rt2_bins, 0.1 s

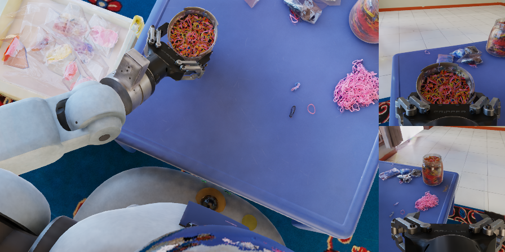R 303 -330 584, 79 21 -58, 26 -96 0, 104. L 419 165 478, 81 -25 -54, -29 -96 0, 91. Camera 113 39 1391, 15 7 -99, 41 -91 0

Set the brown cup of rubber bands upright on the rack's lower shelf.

0 128 128 128 128 128 128 0 119 135 129 127 126 131 131
